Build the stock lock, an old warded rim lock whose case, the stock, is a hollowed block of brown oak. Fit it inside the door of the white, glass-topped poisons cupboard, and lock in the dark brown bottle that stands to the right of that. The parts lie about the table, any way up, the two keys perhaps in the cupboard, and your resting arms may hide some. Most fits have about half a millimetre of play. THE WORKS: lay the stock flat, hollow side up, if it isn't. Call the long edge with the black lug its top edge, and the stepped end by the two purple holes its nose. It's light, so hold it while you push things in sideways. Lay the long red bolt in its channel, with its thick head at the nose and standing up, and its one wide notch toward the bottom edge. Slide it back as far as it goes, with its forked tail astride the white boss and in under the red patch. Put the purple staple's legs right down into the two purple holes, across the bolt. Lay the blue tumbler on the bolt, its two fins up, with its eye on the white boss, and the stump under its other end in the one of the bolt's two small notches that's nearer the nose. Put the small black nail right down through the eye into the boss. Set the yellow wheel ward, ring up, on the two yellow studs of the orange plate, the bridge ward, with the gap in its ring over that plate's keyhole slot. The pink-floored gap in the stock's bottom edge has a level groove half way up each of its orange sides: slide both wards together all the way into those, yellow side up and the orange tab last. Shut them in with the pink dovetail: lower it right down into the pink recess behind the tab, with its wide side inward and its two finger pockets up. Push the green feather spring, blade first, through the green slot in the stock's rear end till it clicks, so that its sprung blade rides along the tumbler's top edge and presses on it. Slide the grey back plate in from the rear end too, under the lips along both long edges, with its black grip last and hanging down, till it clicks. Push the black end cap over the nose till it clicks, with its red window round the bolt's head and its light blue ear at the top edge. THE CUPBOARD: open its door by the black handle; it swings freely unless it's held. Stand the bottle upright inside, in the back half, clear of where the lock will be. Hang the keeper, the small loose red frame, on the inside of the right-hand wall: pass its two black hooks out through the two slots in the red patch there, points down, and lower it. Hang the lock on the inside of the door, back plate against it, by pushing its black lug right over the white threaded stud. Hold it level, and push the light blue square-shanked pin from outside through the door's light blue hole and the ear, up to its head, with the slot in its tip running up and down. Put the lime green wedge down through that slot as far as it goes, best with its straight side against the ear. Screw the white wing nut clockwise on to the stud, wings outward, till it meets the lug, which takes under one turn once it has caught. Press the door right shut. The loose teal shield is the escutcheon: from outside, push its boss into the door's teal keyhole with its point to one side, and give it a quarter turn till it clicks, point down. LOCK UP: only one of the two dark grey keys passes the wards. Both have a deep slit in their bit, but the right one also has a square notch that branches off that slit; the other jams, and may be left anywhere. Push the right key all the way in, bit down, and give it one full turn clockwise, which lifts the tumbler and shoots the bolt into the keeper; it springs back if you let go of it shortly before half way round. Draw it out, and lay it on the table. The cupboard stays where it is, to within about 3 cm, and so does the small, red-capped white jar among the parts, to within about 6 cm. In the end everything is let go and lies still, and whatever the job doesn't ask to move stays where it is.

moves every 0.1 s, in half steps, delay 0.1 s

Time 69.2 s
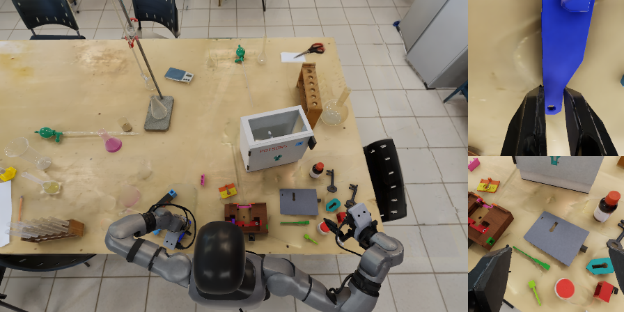C564 R577696295459561568587502550080e571685231 L448754295505599512412499547015e417677275

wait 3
Le489524485
Le480548473
L502496506e478566467
L502494504e487552479
L504488508
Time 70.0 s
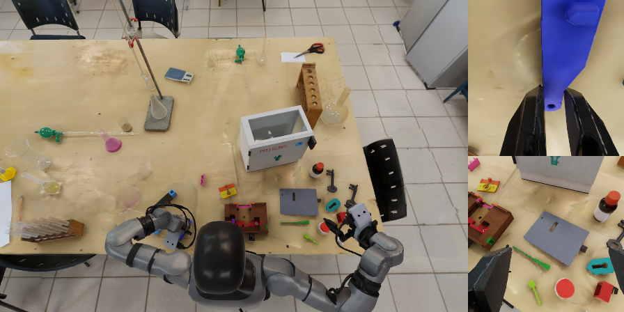C564 R577696295459561568587502550080e571685231 L449755296506599513410499544015e414683272

L504490502500506500490
L500494506
L498496506
L498496506
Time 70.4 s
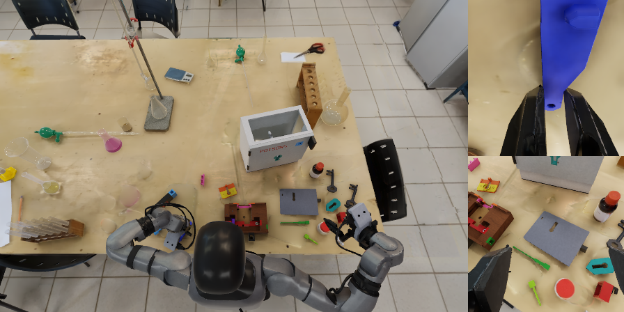C564 R577696295459561568587502550080e571685231 L449755295506599511412500547015e414686271

hold
L496500498
L498502496
L498502496
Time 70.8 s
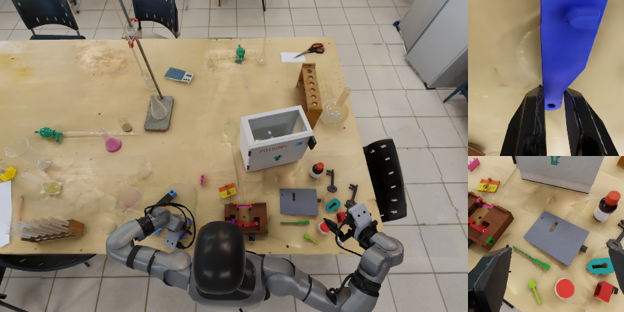C564 R577696295459561568587502550080e571685231 L449754296506599513412500547015e414686271

hold
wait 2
L498494498
L496488500
L498470500498496498490
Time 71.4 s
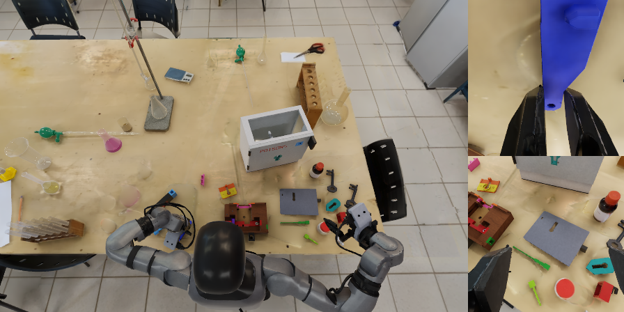C564 R577696295459561568587502550080e571685231 L449754295506599512411500546015e414686270

L504452502498496496490
L522454499485478483490
L535466490470462470490
L543474489462450462490
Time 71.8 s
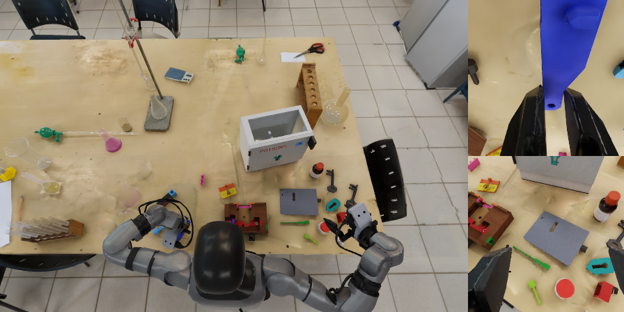C564 R577696295459561568587502550080e571685231 L450748294510599506408507539015e413683269

L546472491460448460490
L546470491460448460490
L546470493460448460490
L546468495459448458490
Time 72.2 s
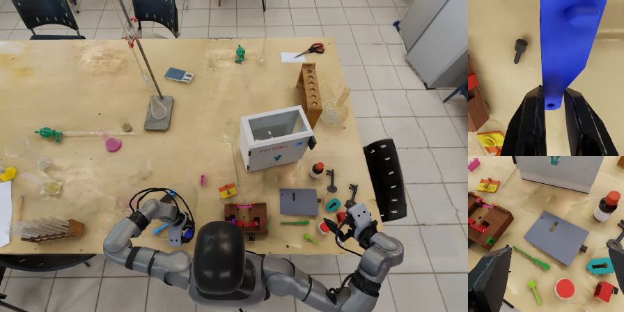C564 R577696295459561568587502550080e571685231 L456744292532594488406533503015e414683270

L544470497457448458490
L544470495455448459490
L542470495455448459490
L542468497455450457490
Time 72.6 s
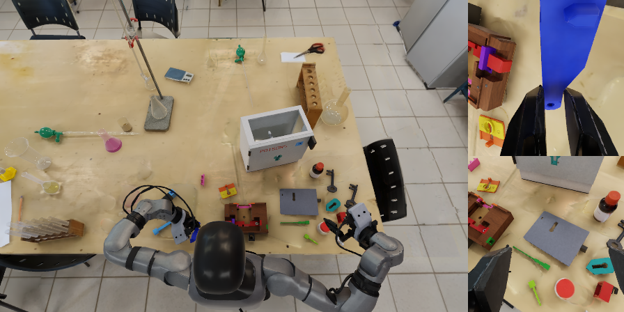C564 R577696295459561568587502550080e571685231 L463739291557579480420549465015e413684269

L538468500453450457490
L538468502453452457490
L538466502453454457490
L536466502451456457490
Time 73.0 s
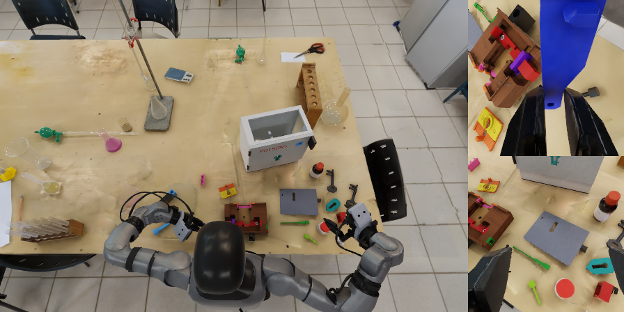C564 R577696295459561568587502550080e571685231 L469735290580557481448550431015e413686268

L534466504451456457490
L534466504449456455490
L532466504449458455490
L532466504449460455490
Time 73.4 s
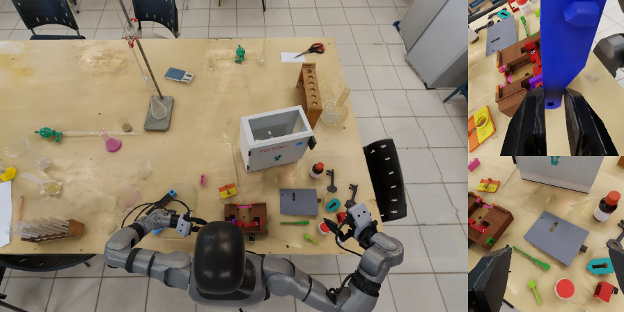C564 R577696295459561568587502550080e571685231 L474730290595531491480534408015e412688267

L530466504449460455490
L530466504449462453490
L528466504447464453490
L526466504447464453490
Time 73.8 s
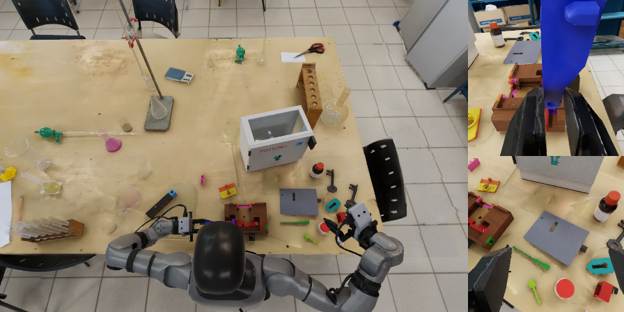C564 R577696295459561568587502550080e571685231 L479725291599506510509506401015e412691266

L522468505445466455490
L516478501464478470490
L508486500483490485490
L504494496496498494490
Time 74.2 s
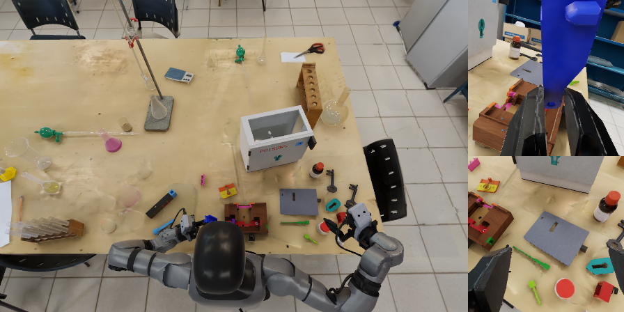C564 R577696295459561568587502550080e571685231 L482721292595490529526476406015e412695265

L504496494
L504496494
L504498494
L504496494
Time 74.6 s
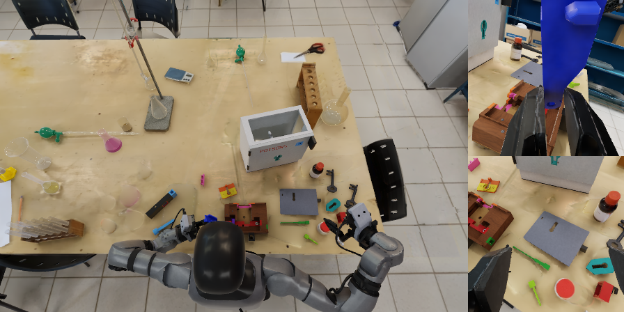C564 R577696295459561568587502550080e571685231 L482721292595489529526475407015e412695265

L502498496
hold
hold
hold
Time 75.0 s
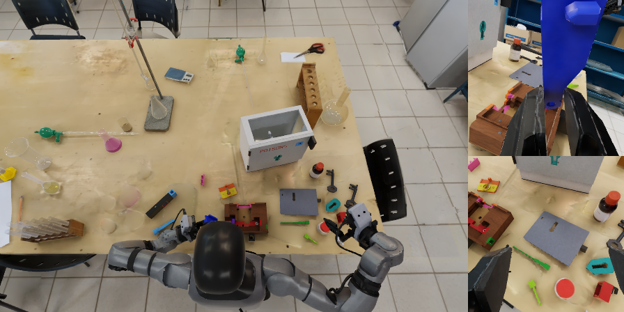C564 R577696295459561568587502550080e572685231 L483721292595489530526474407015e413695265

R454510509499478510461
R407520516497456520461
R371530520496438528475
R363532516494434530494
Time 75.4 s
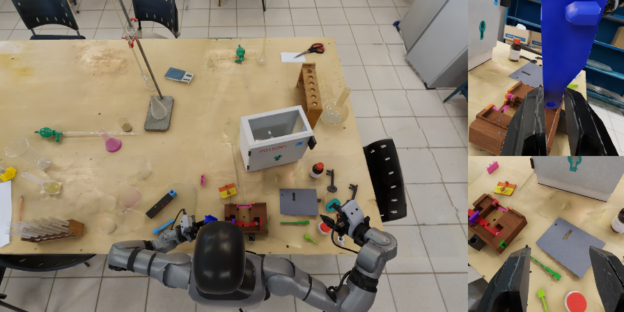C564 R568697297446558561578508562045e572686233 L483721292595489529526474407015e413695265

R364530512492434529500e510486537
R364530508490436529500e511476545
R362526504492436529500
R364522504494442530500
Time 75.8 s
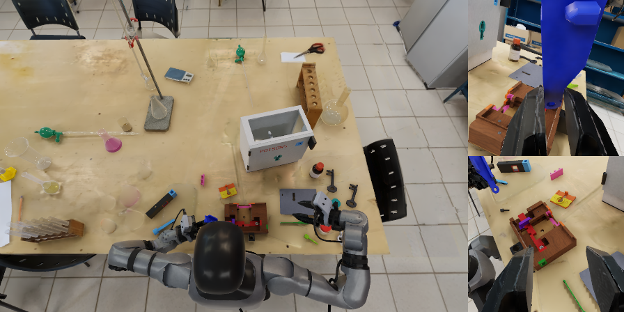C564 R545702299419549531546521586042e574685241 L483721292595489529526474407015e413695265

R366524496492446529500
R367524492492448529500
R371528486490454527500
R373530482487458523500
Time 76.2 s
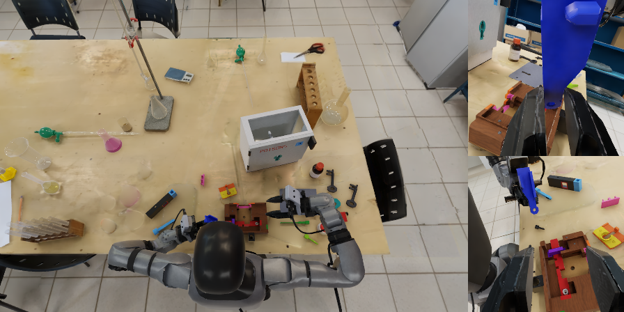C564 R521704301406535501510523597042e574684255 L483721292595489529526474407015e413695265

R374540474483462517500
R376536473489464513500
R392526476494470508500
R409520479496476506500
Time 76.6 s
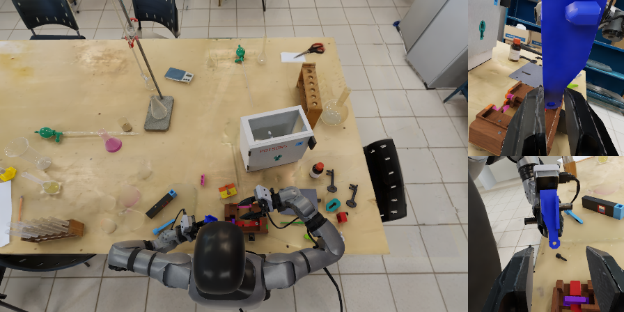C564 R498708298405521478484527595042e570697270 L483721292595489529526474407015e413695265

R443514485498484502500
R470508494500492500500
R488504499
R492496496
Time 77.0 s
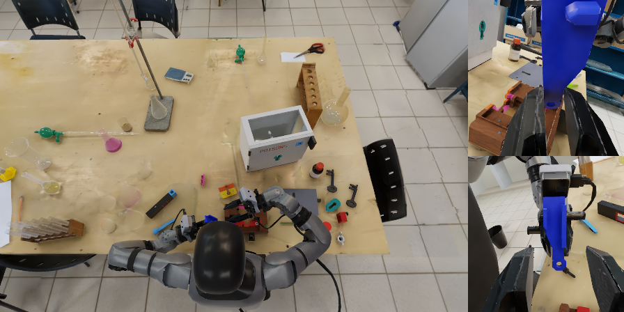C564 R489710296407519470476528593042e564703277 L483721292595489529526474407015e413695265

R494494498
R496494496
R496494496
R496494496
R496494496
